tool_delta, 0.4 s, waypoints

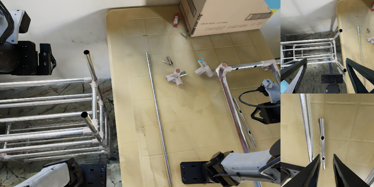R 437 609 174, -13 98 12, 97 10 20, 33. L -258 378 237, -2 90 44, 100 1 2, 98. Camera 686, 2 92 39, 100 -2 0

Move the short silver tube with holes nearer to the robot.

R491487513506502501501
